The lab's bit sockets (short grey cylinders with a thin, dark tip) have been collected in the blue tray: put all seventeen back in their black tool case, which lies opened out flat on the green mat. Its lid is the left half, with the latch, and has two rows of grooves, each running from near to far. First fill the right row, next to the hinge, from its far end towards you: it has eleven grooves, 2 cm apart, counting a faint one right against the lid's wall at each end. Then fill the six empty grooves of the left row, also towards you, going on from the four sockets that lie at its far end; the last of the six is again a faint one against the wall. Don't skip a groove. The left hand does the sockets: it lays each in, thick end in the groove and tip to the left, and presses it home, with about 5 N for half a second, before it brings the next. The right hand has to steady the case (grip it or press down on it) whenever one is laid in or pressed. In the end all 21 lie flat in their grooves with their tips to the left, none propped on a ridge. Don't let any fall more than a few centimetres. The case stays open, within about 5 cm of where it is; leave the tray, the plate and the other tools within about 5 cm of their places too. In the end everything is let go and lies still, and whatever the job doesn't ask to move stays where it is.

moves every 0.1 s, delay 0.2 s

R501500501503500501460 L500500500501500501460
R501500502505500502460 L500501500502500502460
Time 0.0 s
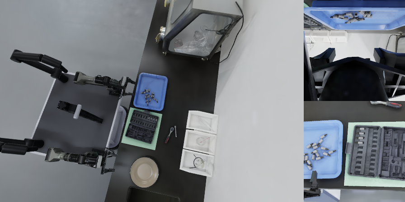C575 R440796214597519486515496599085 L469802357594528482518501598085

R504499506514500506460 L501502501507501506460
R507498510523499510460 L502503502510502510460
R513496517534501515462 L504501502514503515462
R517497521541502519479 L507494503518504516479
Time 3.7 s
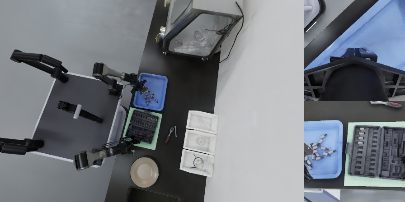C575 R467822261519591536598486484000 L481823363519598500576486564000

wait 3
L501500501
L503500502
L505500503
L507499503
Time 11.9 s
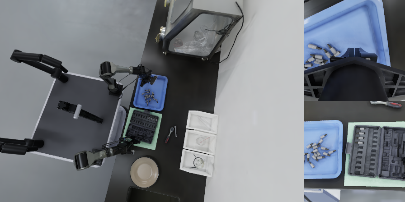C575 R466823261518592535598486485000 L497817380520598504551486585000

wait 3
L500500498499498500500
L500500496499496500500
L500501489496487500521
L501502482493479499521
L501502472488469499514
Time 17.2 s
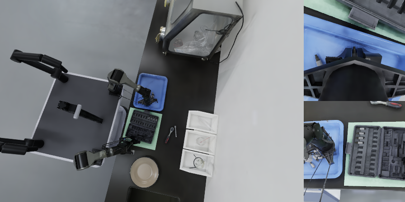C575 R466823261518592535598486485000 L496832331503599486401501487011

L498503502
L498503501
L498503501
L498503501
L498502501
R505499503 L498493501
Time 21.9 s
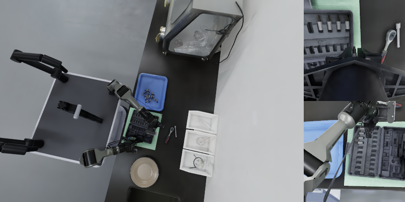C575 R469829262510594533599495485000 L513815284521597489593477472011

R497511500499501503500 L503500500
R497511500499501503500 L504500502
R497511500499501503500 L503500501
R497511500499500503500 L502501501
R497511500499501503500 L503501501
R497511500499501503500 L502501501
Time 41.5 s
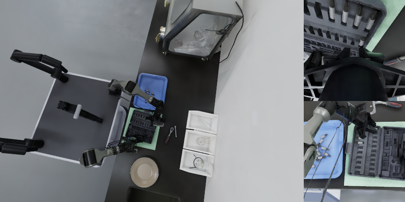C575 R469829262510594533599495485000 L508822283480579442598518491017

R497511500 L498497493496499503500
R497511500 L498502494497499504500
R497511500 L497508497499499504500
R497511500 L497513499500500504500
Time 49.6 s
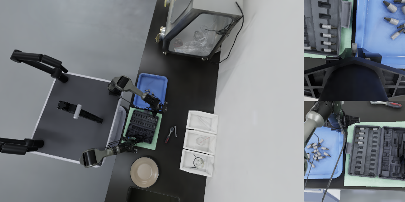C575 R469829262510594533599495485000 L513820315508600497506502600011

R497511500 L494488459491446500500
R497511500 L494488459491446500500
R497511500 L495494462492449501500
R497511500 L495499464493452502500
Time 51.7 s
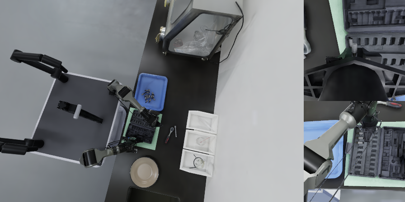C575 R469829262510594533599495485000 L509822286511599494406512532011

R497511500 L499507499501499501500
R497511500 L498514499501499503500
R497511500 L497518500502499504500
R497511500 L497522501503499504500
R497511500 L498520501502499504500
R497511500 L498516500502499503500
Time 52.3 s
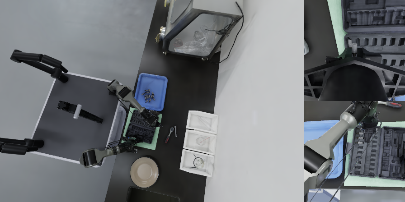C575 R469829262510594533599495485000 L508824286509599496406510531011

R497511500 L498511499501500502514
R497511500 L499507499500500502507
R497511500 L500501499500501500500
R497511499 L500496498499503499500
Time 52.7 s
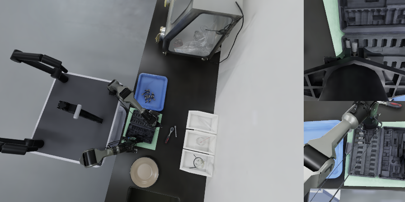C575 R469829262510594533599495485000 L508826286508600497405509531020

R497511500 L502496497498507496500
R497511500 L504496495498512492500
R497511500 L508496492497520486500
R497511499 L512496489496527481500
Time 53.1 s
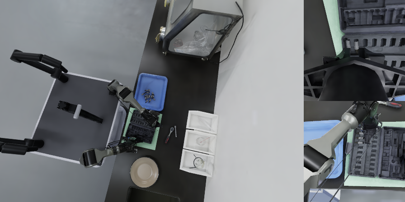C575 R469829262510594533599495485000 L508825286510599496407511535018

R497511500 L513498489497527481500
R497511500 L512500490498525482500
R497511500 L509501492498516488500
R497511499 L507501494498509493500
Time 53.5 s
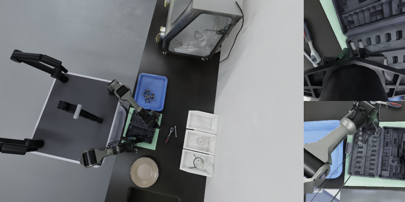C575 R469829262510594533599495485000 L510824284525596488423527558018

R497511499 L506499495498504496500
R497511500 L505499496498503497500
R497511500 L505499496498502497500
R497511500 L505499496498502497500
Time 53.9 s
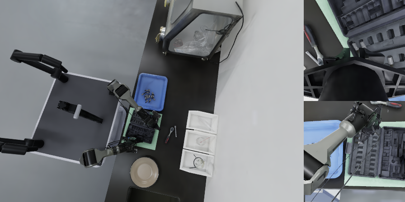C575 R469829262510594533599495485000 L511825284527595487428530562018

R497511500 L504505498500501498500
R497511500 L502510500501501500500
R497511500 L500515501502501502500
R497511499 L499520502503500503500
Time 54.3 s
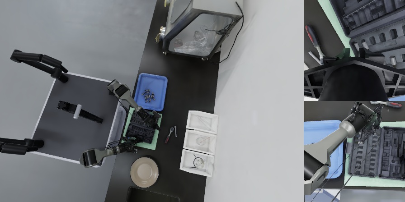C575 R469829262510594533599495485000 L512824283529594485429532563018

R497511499 L499518502503500503500
R497511500 L499514501
R497511500 L500510501
R497511499 L500510501
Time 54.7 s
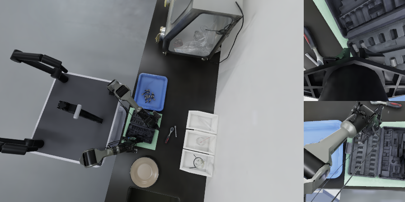C575 R469829262510594533599495485000 L512827283528595486429530564018

R497511500 L500510501
R497511500 L500510501
R497511500 L499509501
R497511500 L499509501
R497511499 L499508501
R497511500 L499497501
R497511500 L499487502
R497511500 L498480505501502500500
R497511500 L498473508500504498500
R497511500 L499473517503513497500
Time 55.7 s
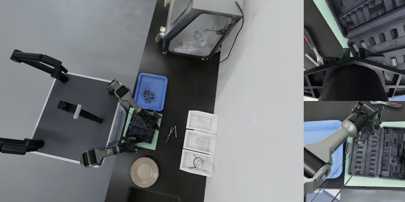C575 R469829262510594533599495485000 L512826283527595488430528565018

R497511499 L499476526506521496500
R497511499 L499485541511532497500
R497511500 L499491550514538497500
R497511500 L500493554516543498500
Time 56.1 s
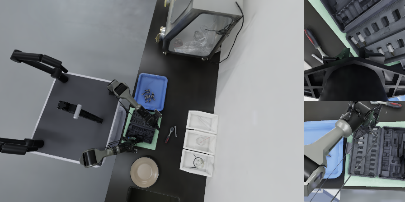C575 R469829262510594533599495485000 L512821290528595488447526581018

R497511500 L500494555515546498500
R497511500 L499494555514547498500
R497511500 L498496556514546498500
R497511500 L498496555513546498500
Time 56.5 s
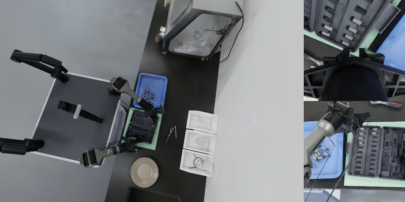C575 R469829262510594533599495485000 L513820306524597491488512599018

R497511500 L498497554512545498500
R497511500 L498503553510544501500
R497511499 L498510551510542503500
R497511500 L497516544508536504500
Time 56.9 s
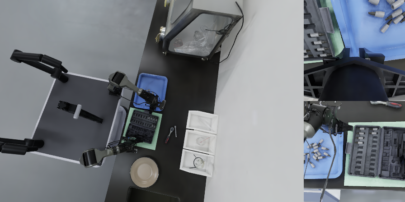C575 R469829262510594533599495485000 L513820325521598493540498591018

R497511500 L495519537506531506500
R497511500 L495516524503520506500
R497511500 L495514514501512505500
R497511499 L494510505499505505500
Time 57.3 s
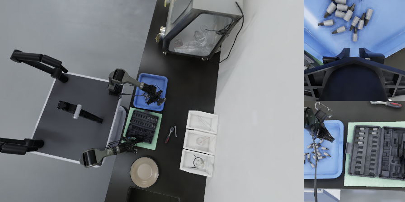C575 R469829262510594533599495485000 L514824341515599495576492564018

R497511500 L494507501498501504500
R497511500 L494505499498499504500
R497511500 L494505499498498504500
R497511500 L495505498498498503500
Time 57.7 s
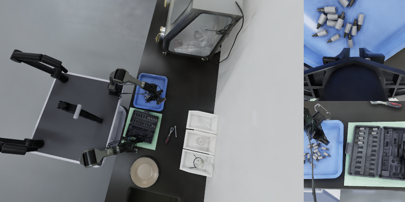C575 R469829262510594533599495485000 L514825342513599495580492559018

R497511500 L494505498498497503500
R497511500 L495504499498498503500
R497511500 L497503500499498502500
R497511500 L498501500
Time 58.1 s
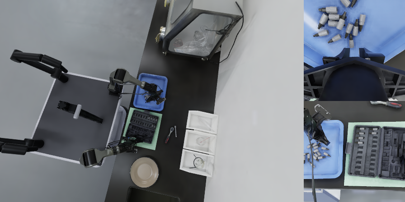C575 R469829262510594533599495485000 L513826342512599494580494560018

R497511499
R497511500
R497511500
R497511500
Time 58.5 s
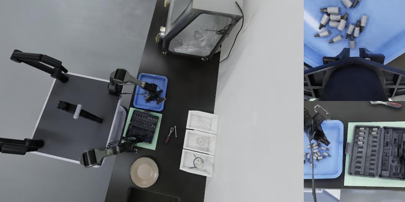C575 R469829262510594533599495485000 L512826342511599493579495561018

R497511500
R497511500 L498508500500500503500
R497511499 L496515501501500505500
R497511499 L496518501501500506500
R497511500 L496517501501500505500
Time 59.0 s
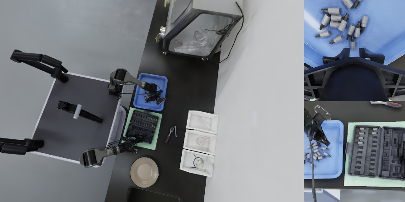C575 R469829262510594533599495485000 L512828342509599494579497561018

R497511500 L498512501501501503500
R497511499 L499508501501501502500
R497511500 L499505500
R497511500 L499505500
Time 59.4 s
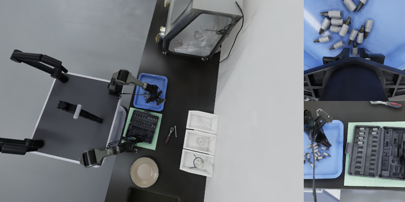C575 R469829262510594533599495485000 L511832342504600495579500561018

R497511500 L499505501501500501490
R497511499 L499505501500500501490
R497511500 L500505501
R497511500 L500505501
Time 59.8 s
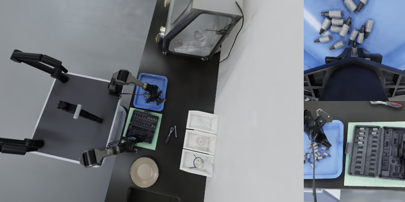C575 R469829262510594533599495485000 L510832342504600495579500561011

R497511500 L500504500
R497511499 L500504501
R497511499 L500504501
R497511500 L500504501
R497511500 L499504500
R497511499 L500504500
R497511499 L499494501
R497511500 L499485501
R497511500 L498472493500505498500
R497511499 L499460486499508493500
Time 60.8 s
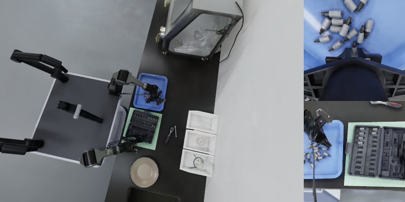C575 R469829262510594533599495485000 L510832342504600495579500561011

R497511499 L497458464498519491500
R497511500 L494462444499529492500
R497511500 L491472428500537494500
R497511500 L489479421500540496500
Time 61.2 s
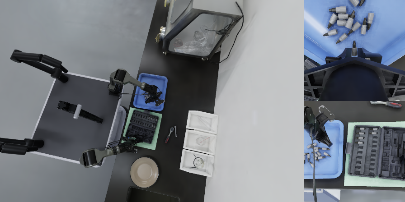C575 R469829262510594533599495485000 L509824336506600493585498553011

R497511499 L489484419500540496500
R497511500 L488487419500539497500
R497511500 L488493421500536497500
R497511500 L488499424500533498500
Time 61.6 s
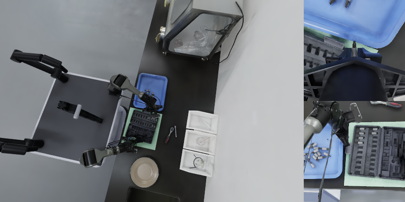C575 R469829262510594533599495485000 L507819311506599491599495512011

R497511499 L491502444499525499500
R497511500 L493502462499517499500
R497511500 L496495480499509499500
R497511500 L499489490498504498500
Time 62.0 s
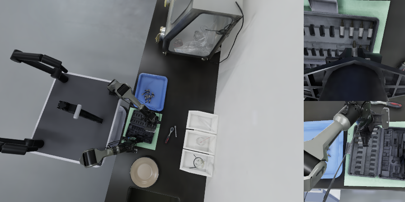C575 R469829262510594533599495485000 L503823288502600491597496478011

R497511499 L500485494497502498500
R497511499 L500484495497502498500
R497511500 L500484495497502498500
R497511500 L499485495497502498500
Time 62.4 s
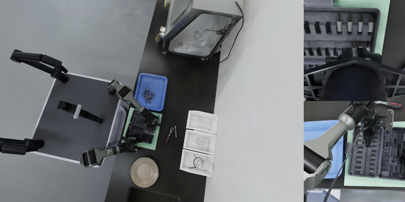C575 R469829262510594533599495485000 L503825286501600491597497474011

R497511499 L499487496498501498500
R497511500 L499488496
R497511500 L500491497
R497511499 L500495499
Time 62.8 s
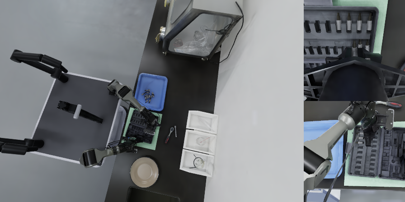C575 R469829262510594533599495485000 L503823285502599490596495473011

R497511500
R497511500
R497511500
R497511499
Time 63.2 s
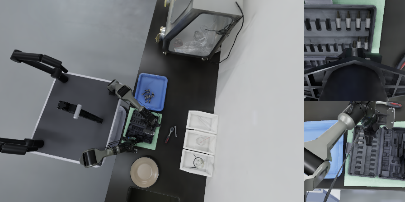C575 R469829262510594533599495485000 L503822285503599489596494473011

R497511499 L499509501501500501500
R497511500 L498518503503500503500
R497511500 L498522503504500504500
R497511500 L497526504504500505500
R497511500 L498522503504500504500
R497511500 L499517502503500503500
R497511499 L499511502502500502507
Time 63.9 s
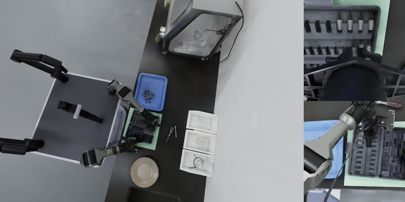C575 R469829262510594533599495485000 L502826286500600492596498473011

R497511499 L500507501501500501507
R497511500 L501500500500501499500
R497511500 L502496500500503497500
R497511499 L503496500500505495500
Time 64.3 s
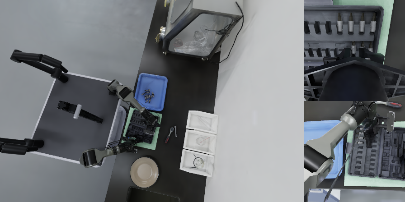C575 R469829262510594533599495485000 L502828286499600493596499473017

R497511499 L503497500500507493500
R497511500 L508498500499513487500
R497511500 L512497498499519481500
R497511500 L515496497499524477500
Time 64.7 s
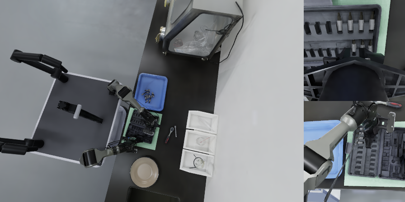C575 R469829262510594533599495485000 L502826286502600492594496467017

R497511499 L517496496499526475500
R497511499 L516498497500522479500
R497511500 L514500497500517483500
R497511500 L511501497500510489500
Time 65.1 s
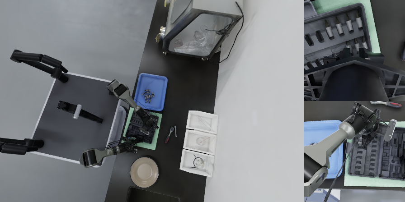C575 R469829262510594533599495485000 L504825285522597487578475443017

R497511500 L509500497500506493500
R497511499 L508500497500503495500
R497511500 L508499497499502496500
R497511500 L507499497499502496500
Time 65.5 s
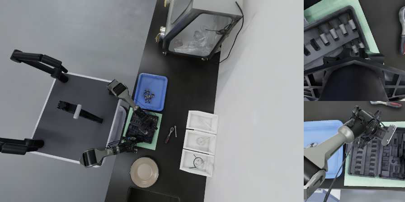C575 R469829262510594533599495485000 L505825285526596486572471437017

R497511499 L507500497499502496500
R497511500 L505505499500501498500
R497511500 L503511501502501500500
R497511499 L500516502503500502500
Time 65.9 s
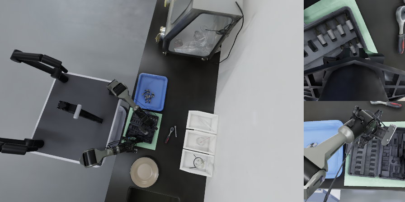C575 R469829262510594533599495485000 L507825284528595485570468436017

R497511499 L500521503504500503500
R497511500 L500517502503500502500
R497511500 L500513502
R497511500 L500513502
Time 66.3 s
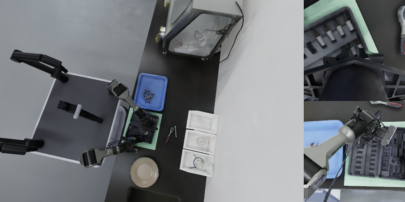C575 R469829262510594533599495485000 L507827285528595486570470436017

R497511499 L500513502
R497511499 L500513502
R497511500 L500513502
R497511500 L500512502
R497511500 L500512502
R497511499 L500500502
R497511499 L499488503
R497511500 L498481505500498501500
R497511500 L497476507498495500500
R497511499 L496476514495487502500
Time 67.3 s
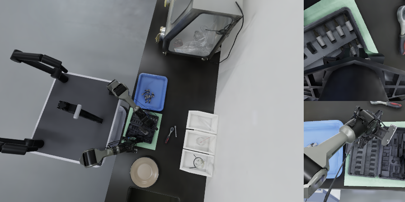C575 R469829262510594533599495485000 L507826285527595487570471435017

R497511499 L494481522494480504500
R497511500 L490490534493468508500
R497511500 L488497543491459512500
R497511499 L486500550489450514500
